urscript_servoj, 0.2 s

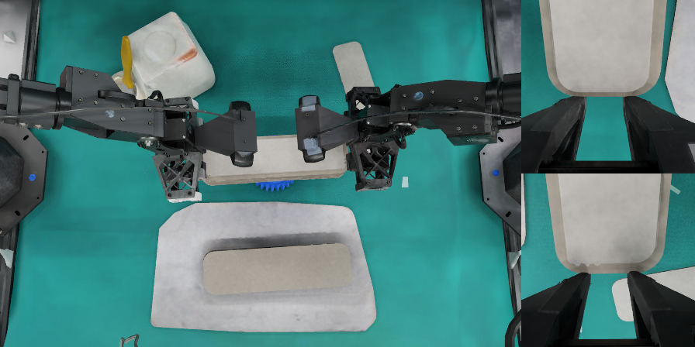R joints -7 1 35 2 47 -12, 34 -146 76, -1 11 -99, 100 7 0, 25. L joints 3 6 29 0 47 -1, 17 111 78, 0 -13 -99, -100 -6 1, 24. Camera -153 3 811, 20 0 -98, 1 -100 0
servoj([-0.1286, 0.0211, 0.6042, 0.0409, 0.8134, -0.2075]) # right
rq_move(164) # right
servoj([0.0462, 0.1014, 0.5119, -0.0065, 0.8195, -0.0108]) # left
rq_move(167) # left

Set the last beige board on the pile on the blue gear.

servoj([-0.1308, 0.0293, 0.6077, 0.0491, 0.7578, -0.2074]) # right
rq_move(167) # right
servoj([0.0483, 0.1347, 0.5149, -0.0179, 0.7698, -0.0061]) # left
rq_move(168) # left
